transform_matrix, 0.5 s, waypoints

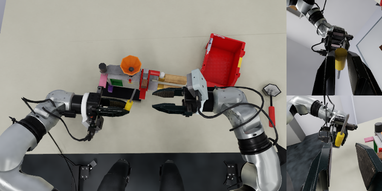R 285 -27 239, -4 100 -3, 94 3 -33, 31. L 265 49 202, -1 -100 0, 87 -1 -50, 15. Camera 137 -6 823, 26 2 -97, 8 -100 0
right matrix: 0.330 0.943 -0.040 0.285 0.042 0.028 0.999 -0.027 0.943 -0.331 -0.030 0.239; gripper: 0.031
left matrix: -0.497 0.868 -0.010 0.265 0.008 -0.007 -1.000 0.049 -0.868 -0.497 -0.003 0.202; gripper: 0.015

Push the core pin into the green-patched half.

right matrix: -0.009 0.998 -0.064 0.289 0.114 0.064 0.991 -0.032 0.993 0.002 -0.114 0.248; gripper: 0.032
left matrix: -0.499 0.866 0.025 0.273 -0.013 0.022 -1.000 0.018 -0.867 -0.499 0.000 0.141; gripper: 0.000
